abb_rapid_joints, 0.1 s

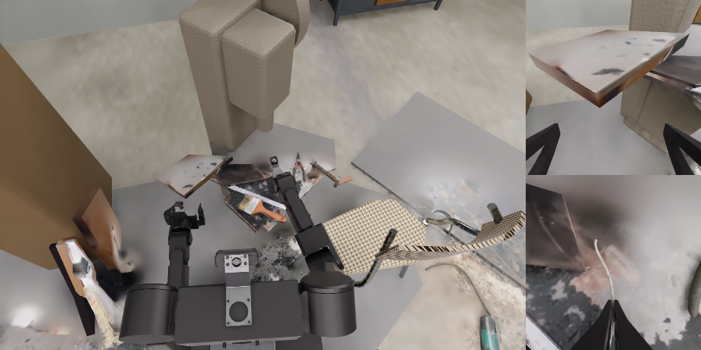R joints -28 10 24 -78 -18 -6 69, 546 -142 23, 50 12 -86, 24 -97 0, 3. L joints -5 -4 1 105 5 0 -33, 442 217 56, 92 -3 -38, -2 -100 1, 99. Camera -102 -47 1205, 50 -3 -86, -7 -100 0
T_ROB_R: MoveAbsJ [-28.1,10.1,23.6,-78.3,-18.1,-6.2,69.4], vmax, fine, tool0;
T_ROB_R: g_MoveTo 2.5;
T_ROB_L: MoveAbsJ [-4.6,-4.3,0.5,104.9,5.3,0.2,-32.7], vmax, fine, tool0;
T_ROB_L: g_MoveTo 99.2;

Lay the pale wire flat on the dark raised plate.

T_ROB_R: MoveAbsJ [-28.3,10.1,23.5,-78.9,-18.1,-6.3,69.0], vmax, fine, tool0;
T_ROB_R: g_MoveTo 0.0;
T_ROB_L: g_MoveTo 99.0;
